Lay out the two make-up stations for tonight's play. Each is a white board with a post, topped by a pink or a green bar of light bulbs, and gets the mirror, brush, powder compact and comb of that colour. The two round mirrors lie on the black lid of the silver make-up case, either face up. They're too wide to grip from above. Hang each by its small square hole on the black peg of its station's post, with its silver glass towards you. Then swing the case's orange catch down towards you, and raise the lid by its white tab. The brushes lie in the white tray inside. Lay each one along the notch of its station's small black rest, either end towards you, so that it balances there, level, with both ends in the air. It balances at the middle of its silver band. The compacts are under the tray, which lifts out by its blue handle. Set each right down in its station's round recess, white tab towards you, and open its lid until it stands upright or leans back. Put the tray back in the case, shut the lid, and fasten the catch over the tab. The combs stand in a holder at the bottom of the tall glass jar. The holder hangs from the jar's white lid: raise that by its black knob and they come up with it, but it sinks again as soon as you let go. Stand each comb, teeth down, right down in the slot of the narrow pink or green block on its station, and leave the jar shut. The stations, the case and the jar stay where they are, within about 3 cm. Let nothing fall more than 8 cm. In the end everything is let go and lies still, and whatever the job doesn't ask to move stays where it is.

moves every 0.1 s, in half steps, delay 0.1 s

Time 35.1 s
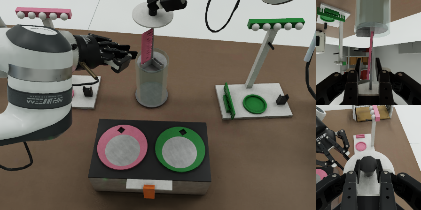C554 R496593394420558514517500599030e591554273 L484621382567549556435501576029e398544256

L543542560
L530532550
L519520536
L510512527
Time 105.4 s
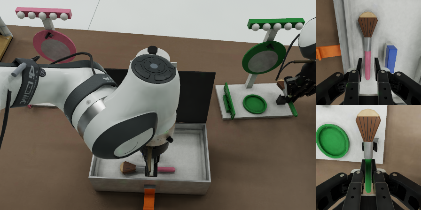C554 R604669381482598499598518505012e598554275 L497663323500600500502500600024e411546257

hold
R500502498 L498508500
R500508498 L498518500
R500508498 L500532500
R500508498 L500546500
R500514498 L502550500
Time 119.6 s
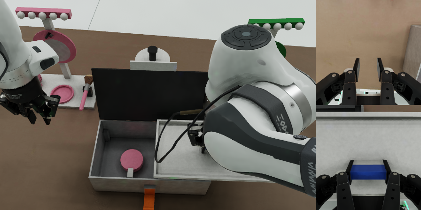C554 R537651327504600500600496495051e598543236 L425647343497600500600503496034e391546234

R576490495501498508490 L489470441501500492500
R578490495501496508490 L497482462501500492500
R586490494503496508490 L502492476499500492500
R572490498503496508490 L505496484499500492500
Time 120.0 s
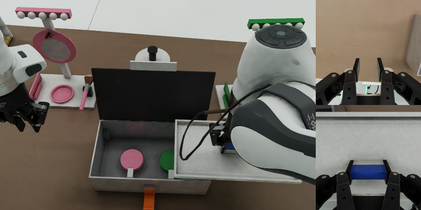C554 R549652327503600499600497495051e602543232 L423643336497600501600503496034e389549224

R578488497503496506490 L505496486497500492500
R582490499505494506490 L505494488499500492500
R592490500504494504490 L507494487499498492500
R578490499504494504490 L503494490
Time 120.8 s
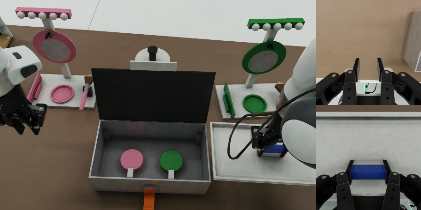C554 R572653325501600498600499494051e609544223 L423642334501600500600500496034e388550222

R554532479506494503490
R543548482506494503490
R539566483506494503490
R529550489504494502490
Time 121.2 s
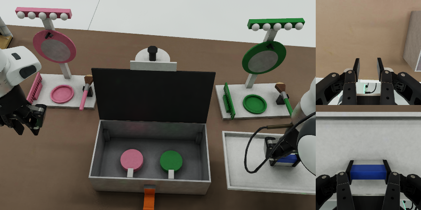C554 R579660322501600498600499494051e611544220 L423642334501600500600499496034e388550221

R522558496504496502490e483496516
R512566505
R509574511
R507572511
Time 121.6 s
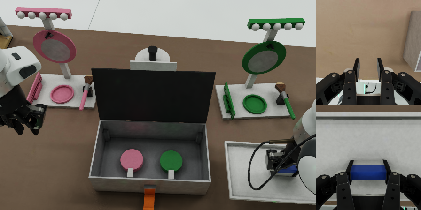C554 R582669319500600500600500494051e610544221 L423642334501600500600499496034e388550221

R505566514
R503554516
R503546516
R503530516
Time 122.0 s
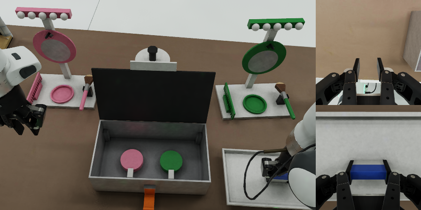C554 R582678319500600500600500495051e607543228 L423642334501600500600499496034e388550221

R503518514
R503508514
R503502514
R503500514
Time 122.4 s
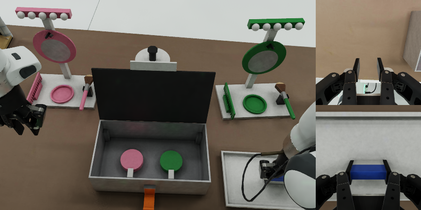C554 R582681319501600500600499495051e606543231 L423642334501600500600499496034e388550221

R503500514
R501500512500498502524
R499500510500498502524
R497470506500500502524
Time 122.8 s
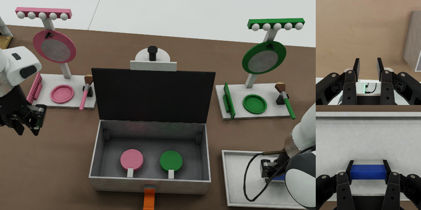C554 R583681320500600501600500496054e606543231 L423643334501600500600499496034e388550221

R497440506498500500519 L502498504
R498436500498500500506 L502498504
R499430492 L502498504
R501434484
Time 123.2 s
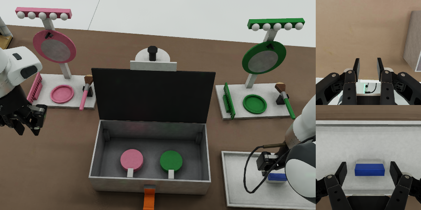C554 R583676323500600501600500497075e606543230 L423643334500600500600500496034e388550222

R500450480
R502466480
R483458487
R464444497
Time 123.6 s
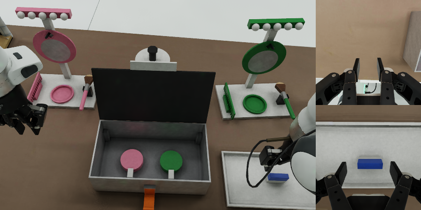C554 R582671323500600502600500497075e607543225 L423642334500600500600500496034e388550222

R454436502
R445426509
R442426507
R444430505496506500500
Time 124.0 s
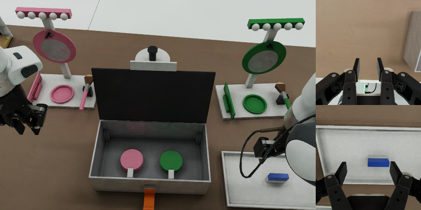C554 R576663327500600502600500499075e607543224 L423642334500600500600500496034e388550222

R460448498496506500500
R468456497496506500500
R473464494496506498500
R473466494496506498500
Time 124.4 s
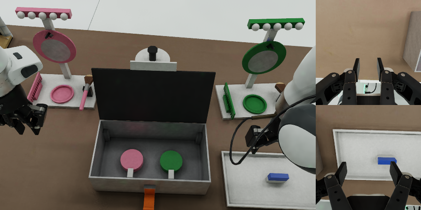C554 R570656329499600502600501499075e606543224 L423642334500600500600500496034e388550222

R475470494496506498500
R477474494496506498500
R481478492496506498500
R481482492494508499500
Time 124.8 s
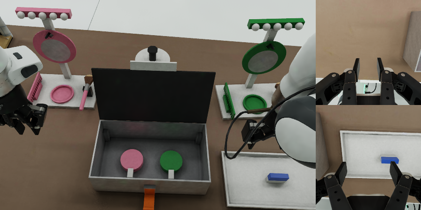C554 R567652330500600503600500500075e606543224 L423642334500600500600500496034e388550222

R483482491494508499500
R483484493494508499500
R485488493494506499500
R489492493494506499500
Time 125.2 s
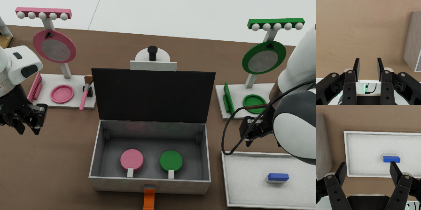C554 R565649331499600503600501499075e606543224 L423642334500600500600500496034e388550222

R491496491494506499500
R493498491494506499500
R495498488494506499500
R495498488494506499500
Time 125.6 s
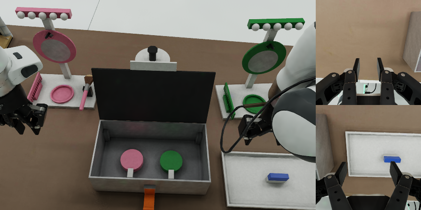C554 R565649331499600502600501499075e606543225 L423642334500600500600500497034e388550222

R495498492496506498500
R498500496
hold
R504502500
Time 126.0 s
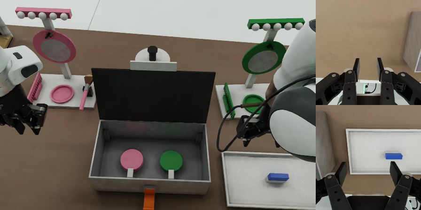C554 R564648330500600500600500497075e606543225 L423642334500600500600500497034e388550222

R504500502
hold
hold
hold
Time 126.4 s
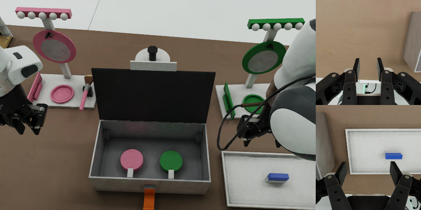C554 R564649330500600500600500496075e606543226 L423642334500600500600500497034e388550222

hold
R472500500504500500513
R442500503506500499513
R420500505510500499513
R405502510512500499500
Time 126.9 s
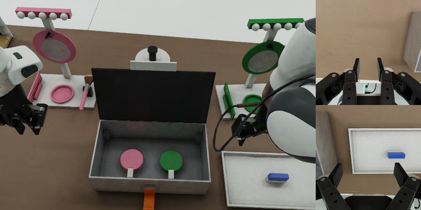C554 R560648329500600501600500496087e606543226 L423642334500600500600500497034e388550222

R399506513512500499500
R405506514512500501500
R405506518512500501500
R405506518514500501500
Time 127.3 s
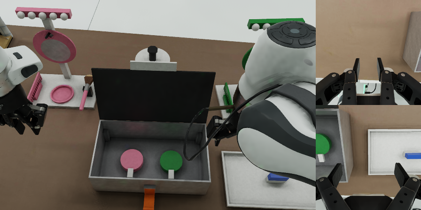C554 R546648329500600505600500496088e603543229 L423642334500600500600500497034e388550222

R407504518514500499500
R405504518514500499500
R405502520514500497500
R410502522514498497500
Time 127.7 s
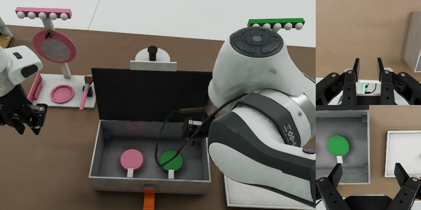C554 R531648330500600510600501495088e598543234 L423642334500600500600500497034e388550222

R410514522516498499500
R410526522516498499500
R418532521514500499500
R437554520512498499500
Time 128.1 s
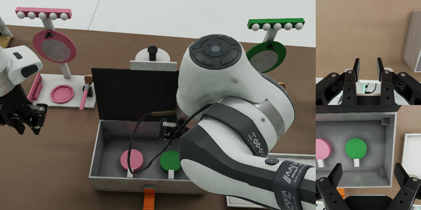C554 R518650331500599515600500495088e593543239 L423642334500600500600500497034e388550222

R457570518510498499500
R473578516508498499500
R485562513506498499500
R491554509506498501500
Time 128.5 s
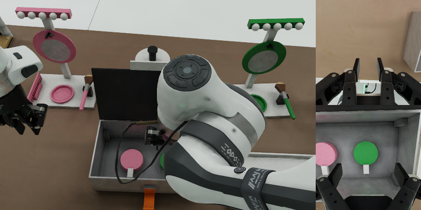C554 R512660332501599517600500494088e588545246 L423642334500600500600500497034e388550222

R495544507506498501500
R499538506508498501500
R500534504506496501500
R502532502506496501500
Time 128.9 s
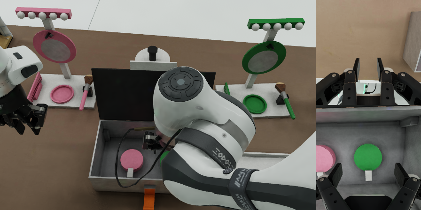C554 R510666333501599516600500494088e585546251 L423643334500600500600500497034e388550222

R504528502506496501500
R504524502508498501500
R504522504508498501500
R504522502506498501500
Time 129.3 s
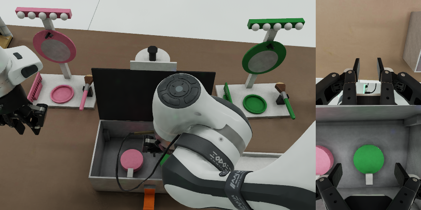C554 R510670333501599517600499494088e584547253 L423643334500600500600500497034e388550222

R504520502506496501500
R504516502506496501500
R506510503506496501500
R506506503506498501500
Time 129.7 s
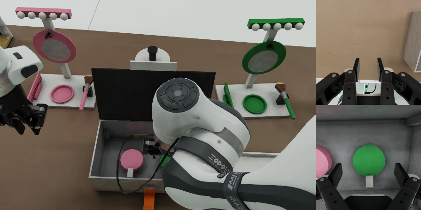C554 R510673333502599516600499494088e583547254 L423643334500600500600500497034e388550222

R506502503506498501500
R506502503506498501500
R506502503506496501500
R506502501506498501500
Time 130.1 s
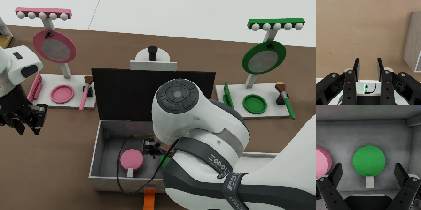C554 R510673333501599517600499495088e583547254 L423643334500600500600500497034e388550222

R506502499
R506498497
R504494498
R502492498
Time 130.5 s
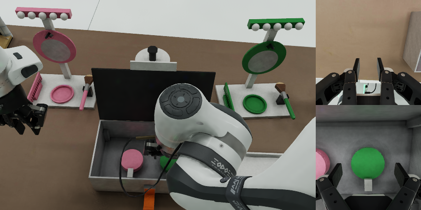C554 R511674333501598519600500495088e583547254 L423643334500600500600500497034e388550222

R500492498
R502492498
R502492498
R504496498
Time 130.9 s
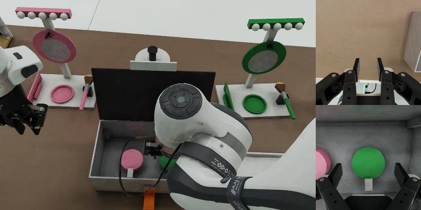C554 R510674333501598519600500495088e583547254 L423643334500600500600500497034e388550222

R504498498
R504500498
hold
hold
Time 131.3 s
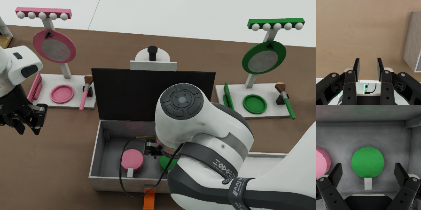C554 R511673333501598520600500495088e584547253 L423643334500600500600500497034e388550222

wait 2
R500510500
R498518502
R498532502
R496544504
R492552505
R489556507
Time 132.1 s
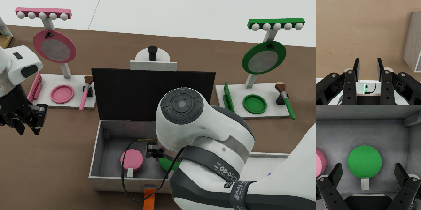C554 R512675332502598520600499495088e583547254 L423643334500600500600500497034e388550222

R487548509
R487536511
R487526513
R487518513
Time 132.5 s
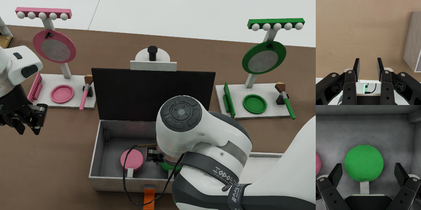C554 R512680331502598520600499495088e582548256 L423643334500600500600500497034e388550222

R487516513
R489516513
R489512511498500500460
R491506509498500500460
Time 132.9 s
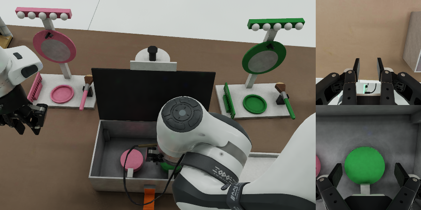C554 R512681332501598520600500495088e581549257 L423643334500600500600500497034e388550222

R491500507500498500460
R494498503500498500460
R500464496500498500460
R500432496500498500460
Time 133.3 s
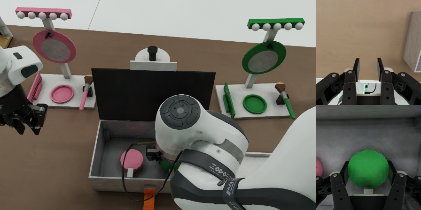C554 R511682334501598519600500495065e581549259 L423643334500600500600500497034e388550222

R501416494500498500460
R505394488
R508382479
R510388473
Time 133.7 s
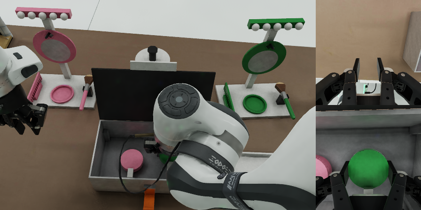C554 R510674337500598521600501494064e582548256 L423643334500600500600500497034e388550222

R509386471
R509386469
R509412469494498499490
R507428469494496501490
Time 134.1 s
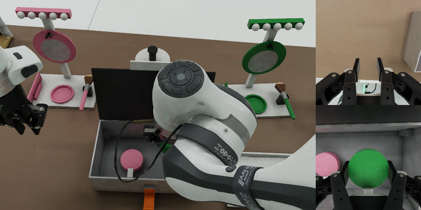C554 R510660337501598522600500494064e586546250 L423643334500600500600500497034e388550222

R505442467494496501490
R505460467494496501490 L528504500502502500540
R505468469494496501490 L558506499506502499540
R505474469494496501490 L586510498508500499540
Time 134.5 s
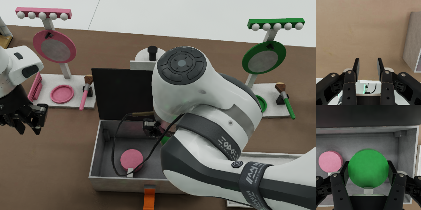C554 R510654337502597522600500494064e588545247 L425643335500600501600500496042e388550222

R507478469492496501490 L574510497504498500540
R532464475492496501490 L576514497504498500528
R559452481494496501490 L579516503502498498516
R582440493 L591518504504498498500
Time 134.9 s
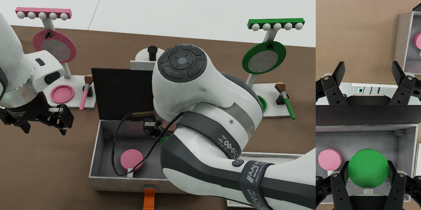C554 R511653336502598520600499495064e588544246 L435643334499600506600501496086e389550222

R578448493 L577518503
R586454492498496502490 L581516503502500498500
R589458490496496502490 L587514506502500496500
R598458491496496502490 L599512507502498496500
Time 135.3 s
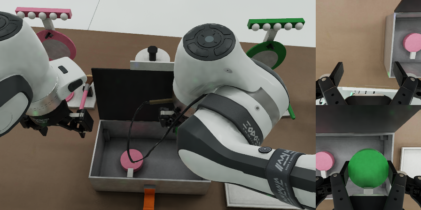C554 R521646339502598521600499496064e593543241 L446645333499599511600501495088e391549224

R581464489 L585510507
R582470493 L589512506500498498500
R584474495496496504490 L593512508502500498500
R592476500496496504490 L601514507502500498500
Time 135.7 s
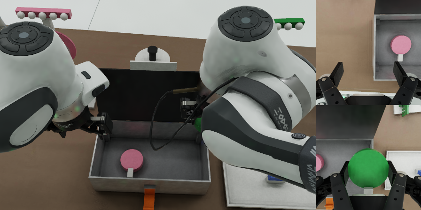C554 R532641342502598521600498497064e597543236 L457647333500599514600501496088e394548228

R578480497496496504490 L585512507
R577490503498496504490 L583518509500498498500
R575502507498496504490 L585524511502498498500
R580510517498496504490 L591530512504500500500
